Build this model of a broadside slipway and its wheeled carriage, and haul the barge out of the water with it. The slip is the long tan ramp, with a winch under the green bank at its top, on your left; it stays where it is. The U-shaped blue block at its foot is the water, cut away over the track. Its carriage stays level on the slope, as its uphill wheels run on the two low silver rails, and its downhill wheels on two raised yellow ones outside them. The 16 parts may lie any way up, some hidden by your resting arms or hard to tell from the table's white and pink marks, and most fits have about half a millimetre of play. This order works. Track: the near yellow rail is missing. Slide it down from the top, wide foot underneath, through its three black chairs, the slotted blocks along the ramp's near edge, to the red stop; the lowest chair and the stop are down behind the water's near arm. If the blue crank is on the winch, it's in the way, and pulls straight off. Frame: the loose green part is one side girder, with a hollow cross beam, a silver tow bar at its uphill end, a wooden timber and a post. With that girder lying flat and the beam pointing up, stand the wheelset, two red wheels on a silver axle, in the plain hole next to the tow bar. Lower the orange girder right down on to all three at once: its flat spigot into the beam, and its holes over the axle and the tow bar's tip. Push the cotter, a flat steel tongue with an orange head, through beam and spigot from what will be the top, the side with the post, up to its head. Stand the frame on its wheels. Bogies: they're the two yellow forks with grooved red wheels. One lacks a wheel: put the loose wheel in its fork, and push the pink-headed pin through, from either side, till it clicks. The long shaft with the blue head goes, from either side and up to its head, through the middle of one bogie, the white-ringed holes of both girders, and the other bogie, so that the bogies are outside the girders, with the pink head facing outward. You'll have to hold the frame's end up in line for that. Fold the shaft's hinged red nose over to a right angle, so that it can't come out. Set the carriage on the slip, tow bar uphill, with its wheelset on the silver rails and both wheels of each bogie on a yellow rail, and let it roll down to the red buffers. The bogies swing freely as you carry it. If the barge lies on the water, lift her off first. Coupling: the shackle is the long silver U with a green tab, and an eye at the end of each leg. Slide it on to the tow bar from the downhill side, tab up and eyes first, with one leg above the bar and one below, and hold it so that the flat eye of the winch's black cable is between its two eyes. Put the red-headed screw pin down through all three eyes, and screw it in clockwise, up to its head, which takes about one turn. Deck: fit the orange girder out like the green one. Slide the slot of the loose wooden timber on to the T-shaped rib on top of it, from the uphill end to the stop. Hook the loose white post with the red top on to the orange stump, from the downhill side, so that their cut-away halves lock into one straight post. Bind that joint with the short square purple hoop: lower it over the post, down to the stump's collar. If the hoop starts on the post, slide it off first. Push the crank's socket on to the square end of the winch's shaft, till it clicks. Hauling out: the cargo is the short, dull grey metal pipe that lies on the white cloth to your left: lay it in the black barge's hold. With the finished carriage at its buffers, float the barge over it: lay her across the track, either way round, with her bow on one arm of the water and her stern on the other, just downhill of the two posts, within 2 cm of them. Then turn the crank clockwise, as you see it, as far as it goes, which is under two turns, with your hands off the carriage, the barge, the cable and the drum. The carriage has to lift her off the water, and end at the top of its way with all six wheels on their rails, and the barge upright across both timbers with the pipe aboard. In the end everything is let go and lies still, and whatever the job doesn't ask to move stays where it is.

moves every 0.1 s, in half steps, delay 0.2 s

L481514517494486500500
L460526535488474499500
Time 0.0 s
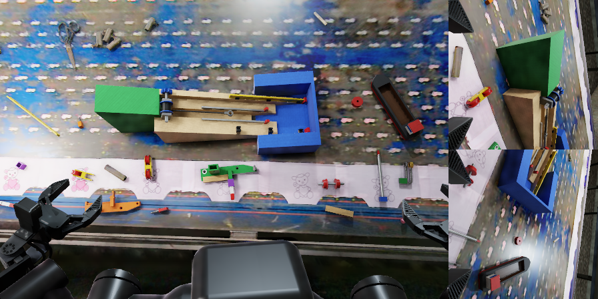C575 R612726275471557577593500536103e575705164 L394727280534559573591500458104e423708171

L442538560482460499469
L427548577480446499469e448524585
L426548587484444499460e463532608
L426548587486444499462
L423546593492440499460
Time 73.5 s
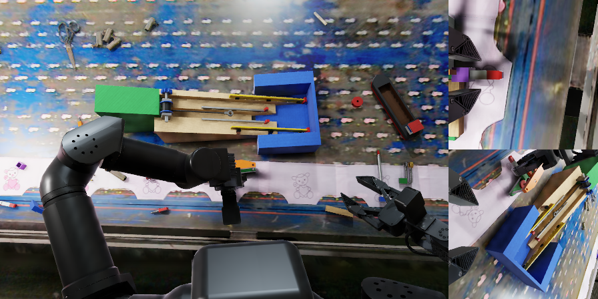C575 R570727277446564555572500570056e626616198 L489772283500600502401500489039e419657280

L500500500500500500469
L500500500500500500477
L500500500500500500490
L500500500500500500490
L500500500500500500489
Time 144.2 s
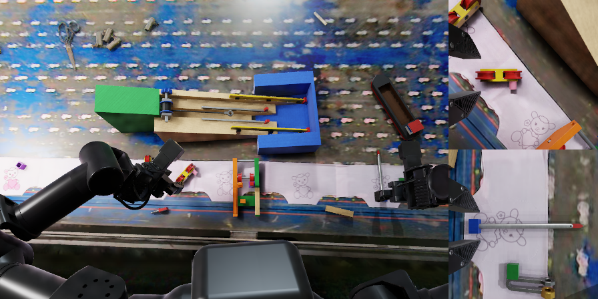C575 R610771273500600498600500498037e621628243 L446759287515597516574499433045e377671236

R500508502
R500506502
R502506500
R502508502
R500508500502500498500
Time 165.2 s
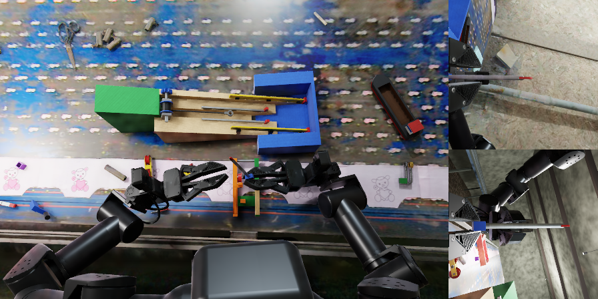C575 R502735284403479491487518597012e591711218 L487719286595483525521477405020e382688214

R582478508516502439490 L414558494461472543514
R582484506514500437490 L416558494461472541509
R584492508512500437490e586398498 L416556492461470539508
R584494510514500437490e568402503 L416558492463468540505
R581498512514500439490 L418558490463466540500
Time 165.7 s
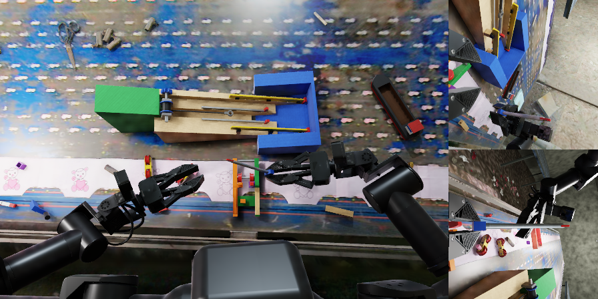C575 R520732287406533493497513599012e616691216 L466733288583528549556461427036e370660215

R579502511512498441490 L416556492465464538500
R577504515512496439490 L418552494469462536500
R577508515514496439490 L418552496469460536500e506456524
R555506510511496453490 L422550497471458536500e505478518
R538508507506498466490 L424550497475458536500
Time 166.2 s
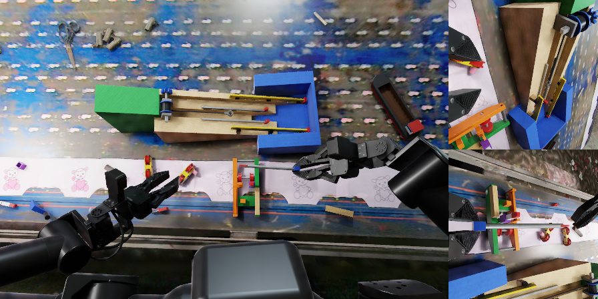C575 R541735290438578498501503600012e626673219 L444748288547567557588469465038e369642219

R516504503503498484490 L426548499478456535500
L428546503482454533500
L449534507488464523500
L465524508493474516500
L483510509497486508500
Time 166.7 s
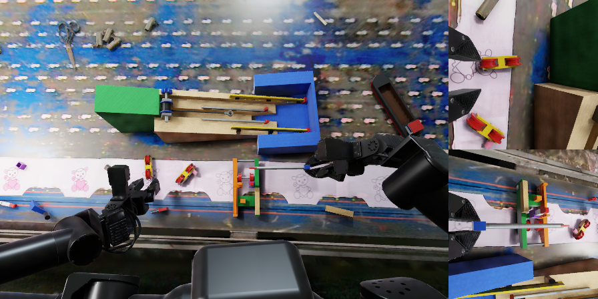C575 R546736291450586500500500600012e627670222 L424761286501586551600497505038e369647219

L497502508
L500500506
L498500504
L498498504
L498498504
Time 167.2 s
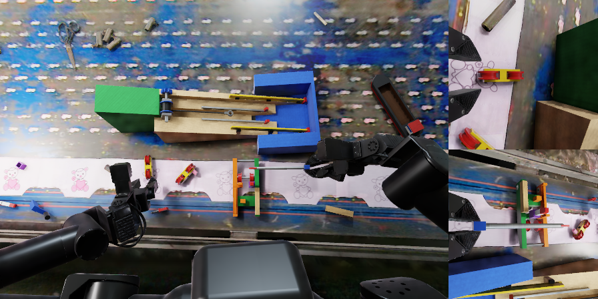C575 R546736291450586500500500600012e627670222 L422763287495587549599500510038e369656217

L498498504
L498498504
L498498504
L498498504
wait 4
L499520514
L498542528
L498546532
L502540530
L500528522
L503520514
